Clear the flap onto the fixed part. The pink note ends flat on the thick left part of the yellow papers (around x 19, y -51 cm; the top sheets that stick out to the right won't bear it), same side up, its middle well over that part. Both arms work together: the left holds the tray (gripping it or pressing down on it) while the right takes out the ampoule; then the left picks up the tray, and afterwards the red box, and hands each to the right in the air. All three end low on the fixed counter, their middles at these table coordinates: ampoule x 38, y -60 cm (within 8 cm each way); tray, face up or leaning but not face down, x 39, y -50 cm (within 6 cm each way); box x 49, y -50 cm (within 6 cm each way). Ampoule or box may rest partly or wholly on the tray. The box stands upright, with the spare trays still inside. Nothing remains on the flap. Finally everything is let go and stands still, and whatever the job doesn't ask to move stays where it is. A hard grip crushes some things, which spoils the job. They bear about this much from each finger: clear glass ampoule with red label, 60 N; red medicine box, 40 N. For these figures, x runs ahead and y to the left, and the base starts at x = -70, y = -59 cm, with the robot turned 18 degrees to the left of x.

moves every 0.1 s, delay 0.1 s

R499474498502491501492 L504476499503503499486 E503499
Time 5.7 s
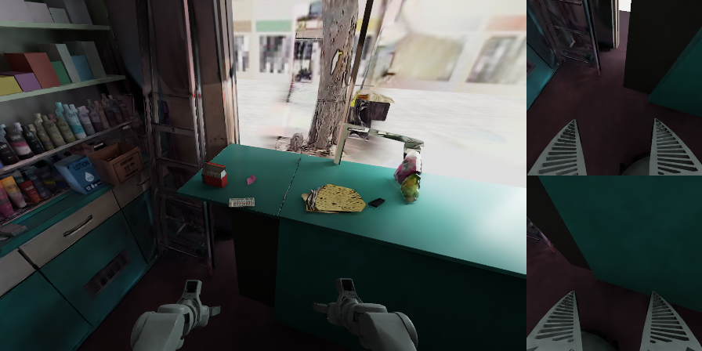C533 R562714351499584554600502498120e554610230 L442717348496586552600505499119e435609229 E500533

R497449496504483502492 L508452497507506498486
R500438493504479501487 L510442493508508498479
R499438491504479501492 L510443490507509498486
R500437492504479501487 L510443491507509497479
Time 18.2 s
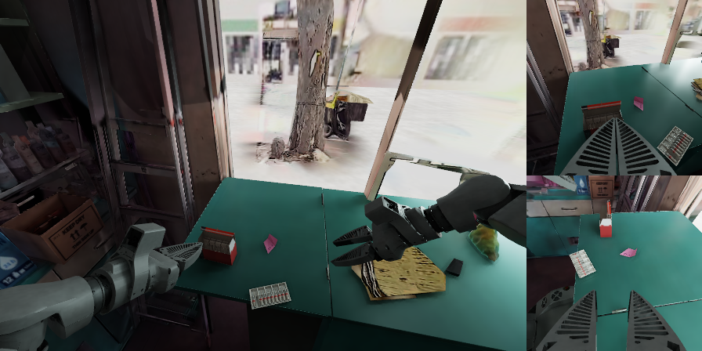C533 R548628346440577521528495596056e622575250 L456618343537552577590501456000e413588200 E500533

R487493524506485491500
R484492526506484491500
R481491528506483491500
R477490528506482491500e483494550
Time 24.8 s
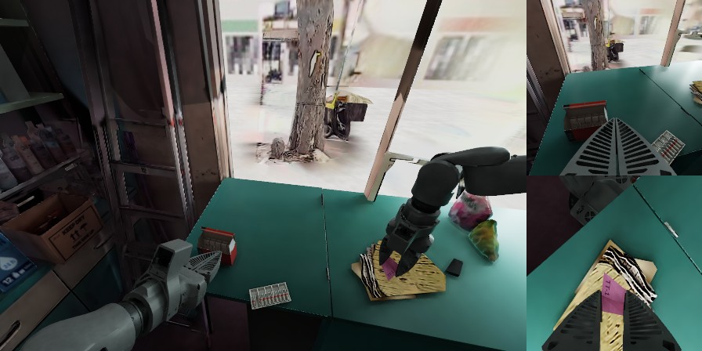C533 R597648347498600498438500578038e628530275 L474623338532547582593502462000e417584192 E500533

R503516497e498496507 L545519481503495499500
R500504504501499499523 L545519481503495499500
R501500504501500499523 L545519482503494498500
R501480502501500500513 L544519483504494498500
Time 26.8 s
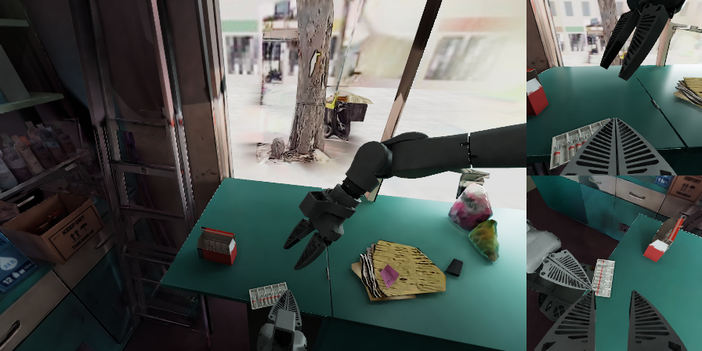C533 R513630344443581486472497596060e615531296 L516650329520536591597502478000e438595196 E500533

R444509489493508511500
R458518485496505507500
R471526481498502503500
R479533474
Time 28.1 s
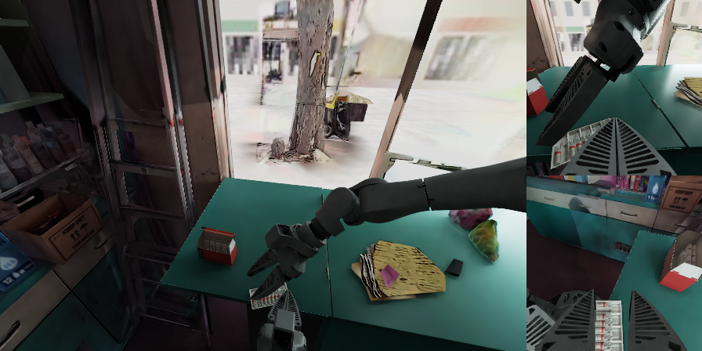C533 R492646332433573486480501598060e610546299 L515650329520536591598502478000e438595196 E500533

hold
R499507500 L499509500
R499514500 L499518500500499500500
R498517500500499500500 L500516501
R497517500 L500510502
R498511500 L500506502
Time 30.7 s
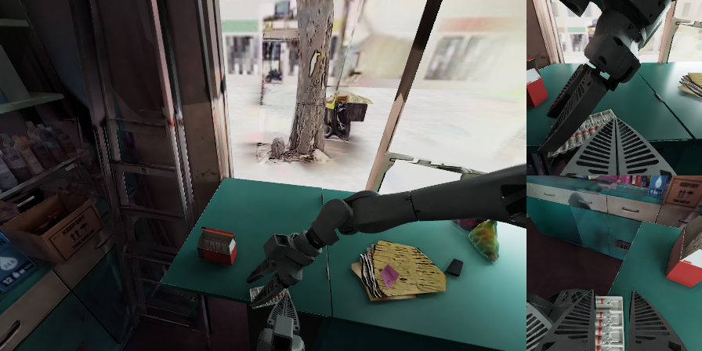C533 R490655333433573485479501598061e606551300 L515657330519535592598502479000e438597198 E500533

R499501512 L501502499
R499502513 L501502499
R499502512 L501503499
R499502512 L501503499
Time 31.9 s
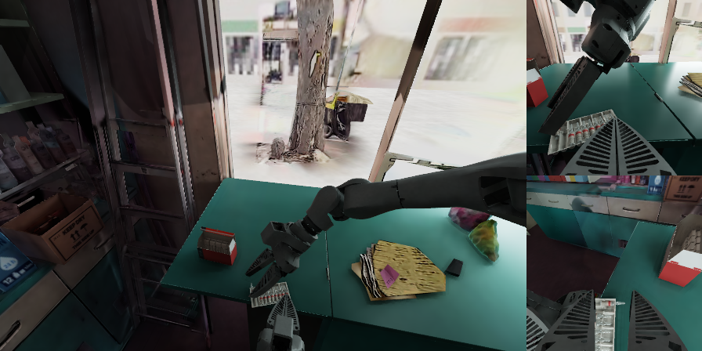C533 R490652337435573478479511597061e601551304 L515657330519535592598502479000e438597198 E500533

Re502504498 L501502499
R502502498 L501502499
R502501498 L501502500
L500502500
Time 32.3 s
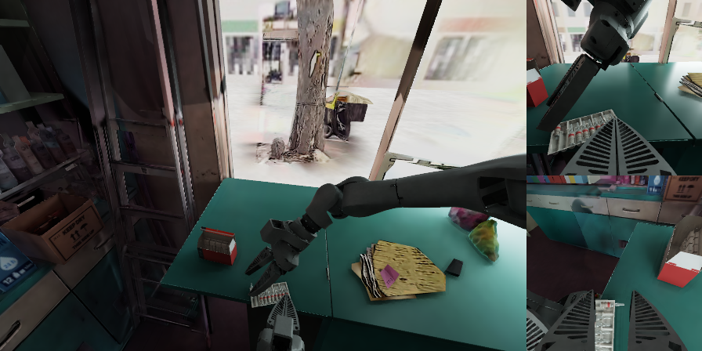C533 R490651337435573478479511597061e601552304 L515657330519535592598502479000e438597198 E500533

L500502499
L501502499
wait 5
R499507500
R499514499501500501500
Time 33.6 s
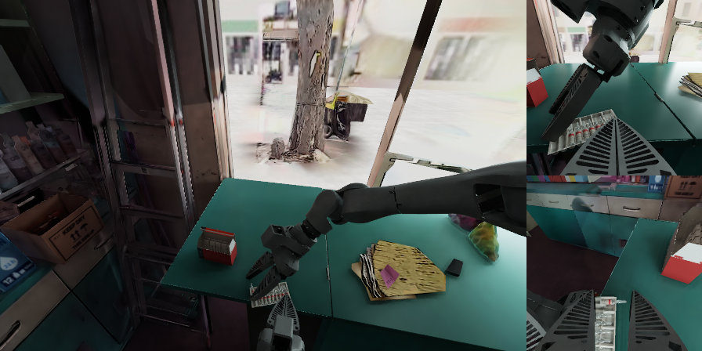C533 R490656337435573478479511597058e600554304 L515657330519535592598502479000e438597198 E500533

R500502501500500500495
R500502500500500500495
R500502500500500500495
R500502500500500500495
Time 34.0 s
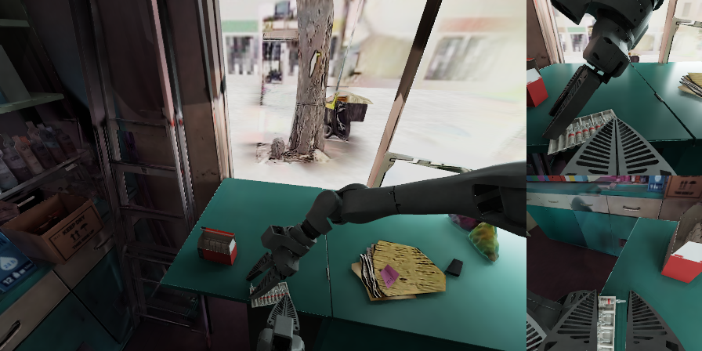C533 R490656337435573478479511597050e600554304 L515657330519535592598502479000e438597198 E500533

R499502501500500500495
R499501501500500500495
R500501501500500500495
R500501500500500500495
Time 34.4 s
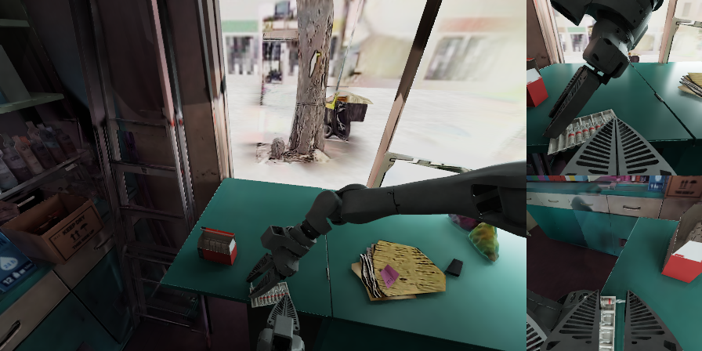C533 R490656337435573478479511597041e600554304 L515657330519535592598502479000e438597198 E500533

R500501500500500500495
R500501501500500500495
R500501501500500500495
R500501500500500500495
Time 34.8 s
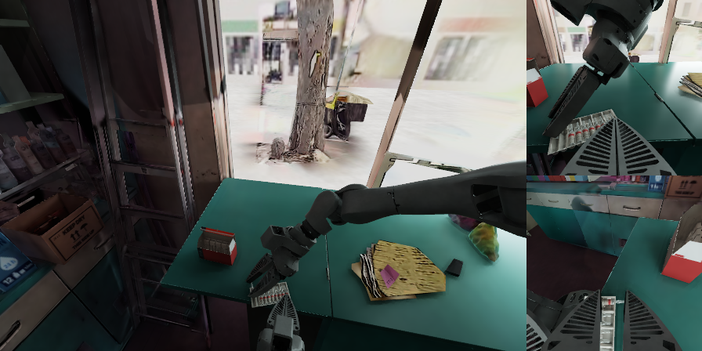C533 R490656337435573478479511597039e600554304 L515657330519535592598502479000e438597198 E500533

R500501500500500500509
hold
hold
hold
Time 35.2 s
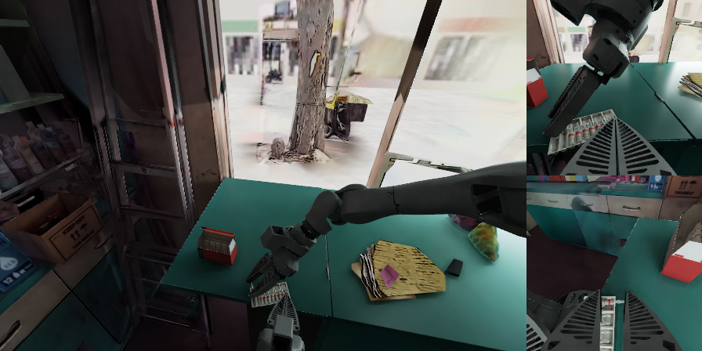C533 R490656337435573478479511597039e600554304 L515657330519535592598502479000e438597198 E500533

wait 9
R499500505
R499499509
R501488512
R502477512
R504467512
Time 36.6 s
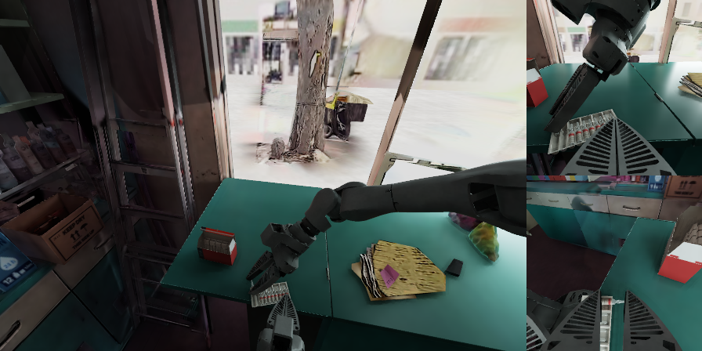C533 R490653339435573478479511597040e600553304 L515657330519535592598502479000e438597198 E500533

R506463510
R512465513500503501500
R518469516500505501500
R534479522500512501500
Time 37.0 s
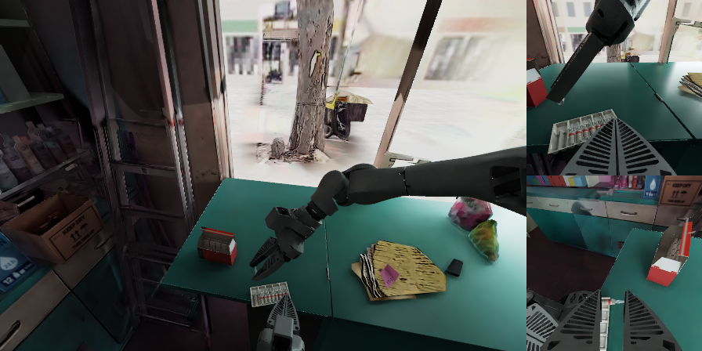C533 R495641343434573480481511598040e606547302 L515657330519535592598502479000e438597198 E500533

R546487528501517502500e536499469
R557495531501520502500e537504462
R560500530500521501500
R561501530500521501500
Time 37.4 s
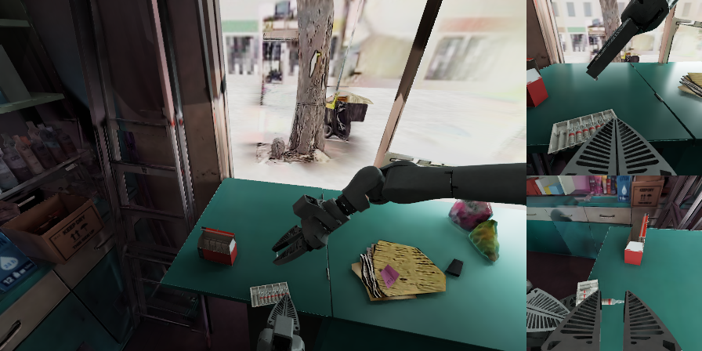C533 R515639354430571498506509599040e617546290 L515657330519535592598502479000e438597198 E500533

R559499531500521502500
R559499530500521502500
R558499530501521503500
R558499530501520503500 L499489496
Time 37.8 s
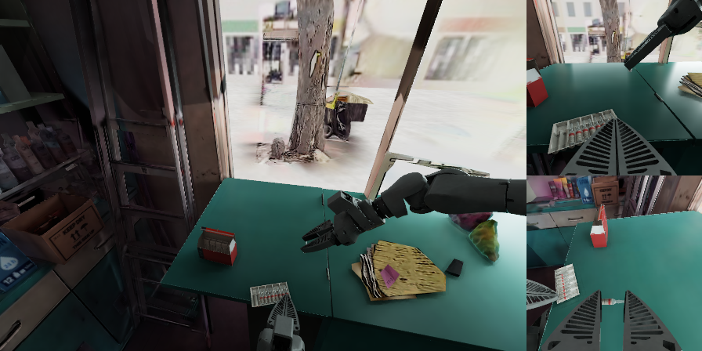C533 R537638365431570519533508594040e625546278 L515657330519535592598502479000e438596197 E500533

R560500530501520502500 L498476492
R560500531501521502500 L497468491
R560499531501521502500 L495469492
R560499531501520502500 L491477495501508499514
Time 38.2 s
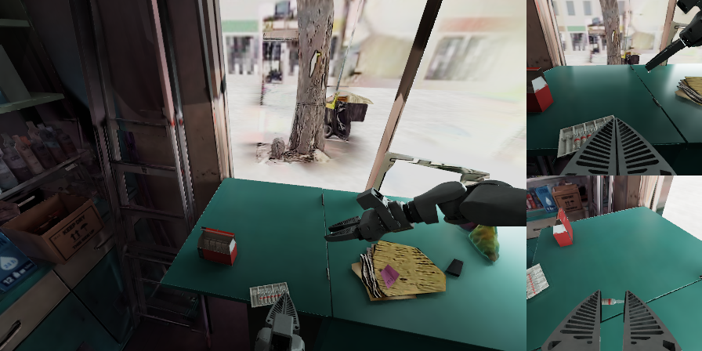C533 R561639376437568538558508581040e629546269 L513648327519537591598502479000e433593194 E500533

R560498532501520502500 L488483498501517499514
R560497532501521502500 L482489502501523500527
R559497531501520502500 L482491503501527500520
R559498531502520502500e500507495 L481493503501528501529
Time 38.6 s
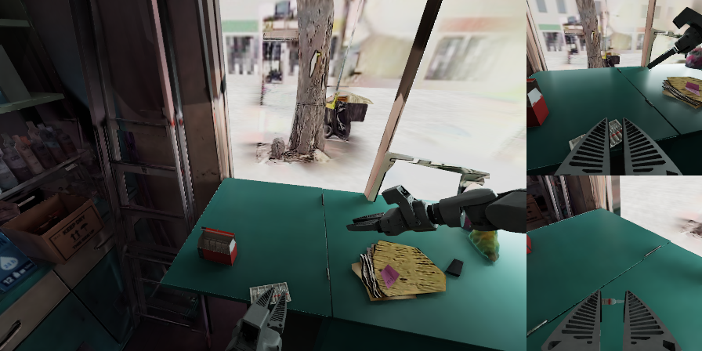C533 R584639388449566555578509562040e630546265 L506645327545537582588501452030e415586197 E500533

R560498532502520502500e500508498 L482494504501528501520
R560509523499520502500 L485494505498525506519
R560505526500520502500 L486496505496523512511
R552504527501519502500 L487496504494523515514
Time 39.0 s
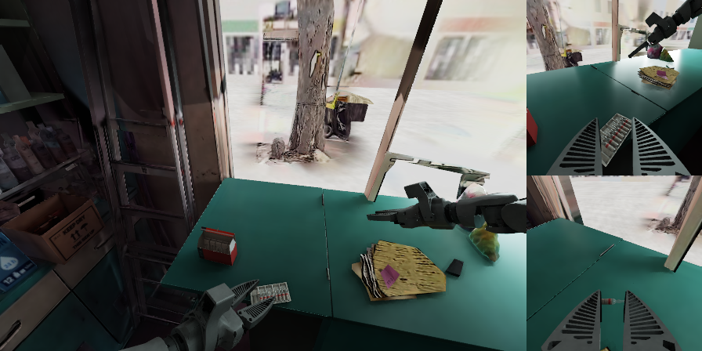C533 R608639399465564569592510538040e629549265 L498645328567545559565503424057e395578212 E500533

R547507525501519502500 L486495506494522515510
R529517517501511502500 L485495509494522515514
R514525510501503501500 L484495510495522515510
R504532505 L486495512497518513509
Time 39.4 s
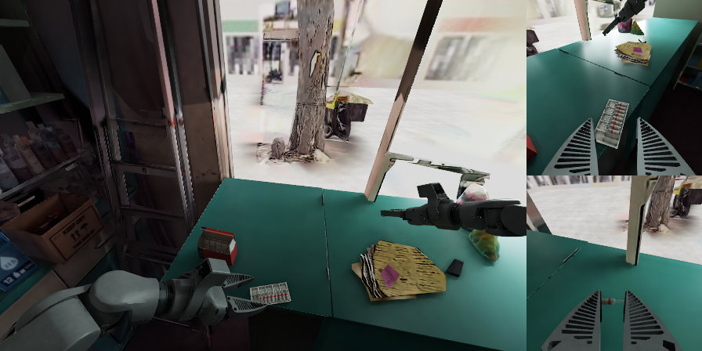C533 R621646406476562574597510523040e627552268 L493645328570564530537503407074e385571234 E500533

R499533502 L490494513498513510505
R497525501 L493494511498511508507
R497516501 L493494511499511507506
R498506502 L498501512500508505505
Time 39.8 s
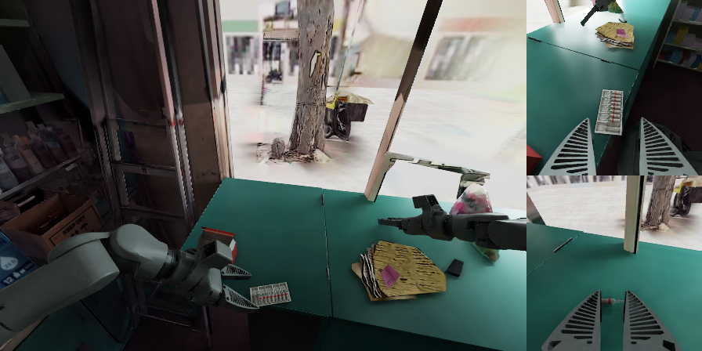C533 R622656406476563574597510523040e624557272 L490646328566574514520500402082e383566252 E500533

R499501502 L503507514501504503500
R499500501500500501521 L505504510
R499499500500500501521 L503498506
R501483497500500501513 L502498502
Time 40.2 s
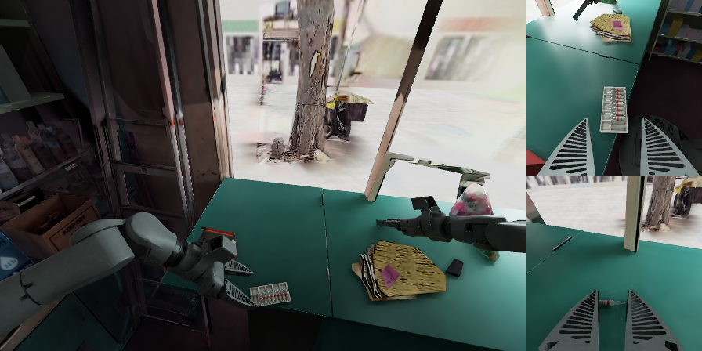C533 R621657406475562574597510524058e625557271 L490648332565575512517501402084e384566259 E500533

R503468494 L501499501
R506458494 L501499501
R506456494 L502499501
R504470498 L502499501
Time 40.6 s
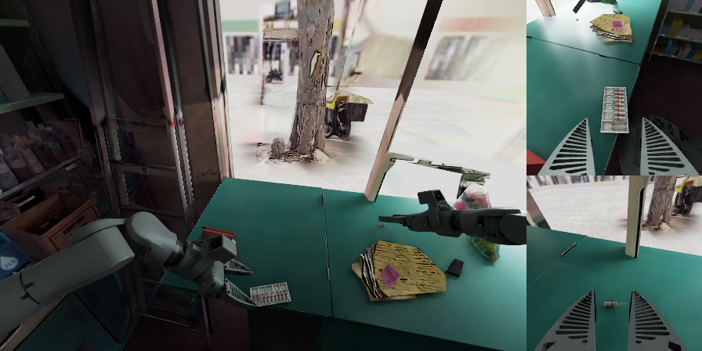C533 R622645402475563573596511524060e628552267 L490648332564576512517501402084e384566259 E500533

R503486501 L502498500
R501496502
R500497502
R500497502
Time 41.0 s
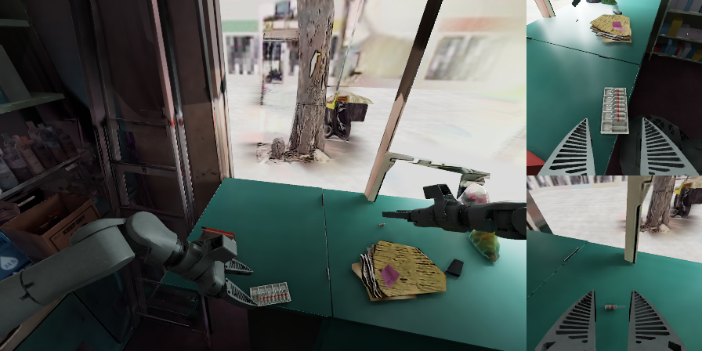C533 R622642402475562574597511523060e629550265 L490647332565575512517501401084e384566259 E500533

R500497502
hold
hold
hold
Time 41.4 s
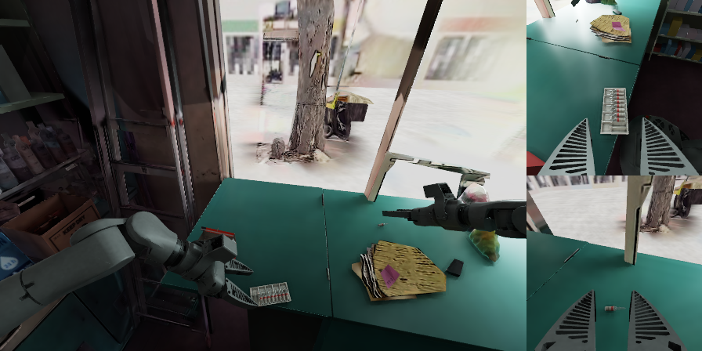C533 R622641403475562574597511523060e629550265 L490647332565575512517501401084e385567259 E500533

hold
L506511502500501500495
L512522503500502500495
L512521504500502500493
L510515506
R482494491501492499500 L509513505500500500495
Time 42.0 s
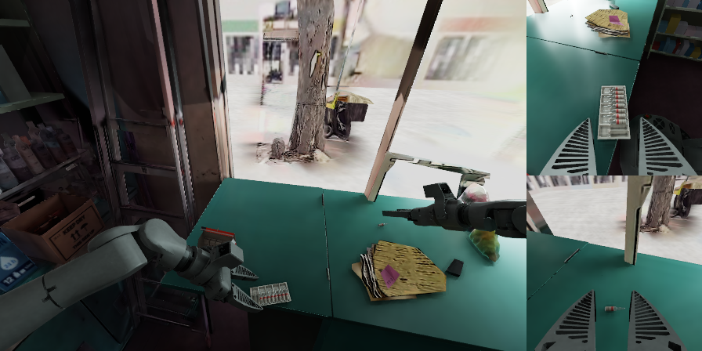C533 R622641403475562574597511523060e629549264 L494655332565576510514501401075e387570262 E500533

R464487483501484499500 L508512503
R456482479502481500507 L505507503501500500492
R457481479502481500507 L502503502501500500492
R457481480502480500507 L500501501500500500492
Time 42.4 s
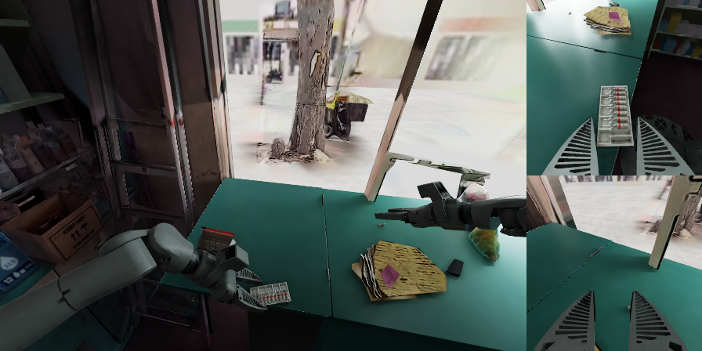C533 R607636394458562567588509547066e630547261 L497658333565575511514502401064e389572263 E500533

R456480480503480500500 L500502500499500500492
R455480480503480500506 L500502500500500500492
R455480480503480500500 L500501500500500500492
R456480481503480500505 L500501500500500500492
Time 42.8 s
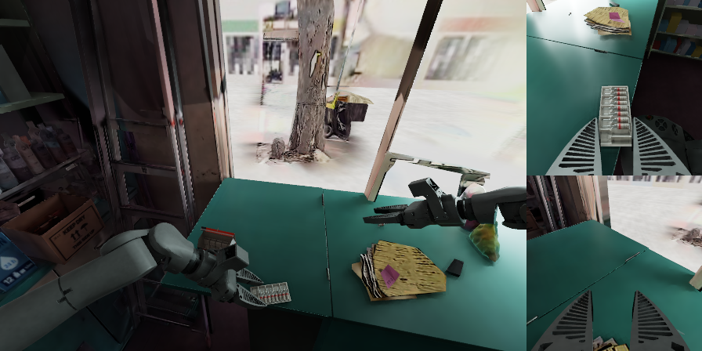C533 R589629386442561554571507570072e631546261 L497658333565575511514502401054e389572263 E500533

R455480480502480500500 L499501500500500500492
R453480479502480500506 L499501500500500500495
R453480479503480500505 L499501500499500500506
R453481479503480500506 L499485500
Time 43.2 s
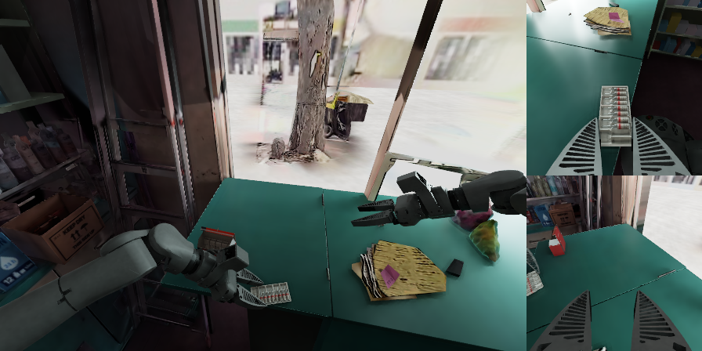C533 R572622377430560538550504587078e630545264 L497658333565575511514502401054e389572263 E500533

R453481479502479500500 L499470500
R454484480502479500506 L503464506
R457488483503479499500 L505467510
R465501490502487500500 L512471527501505500500
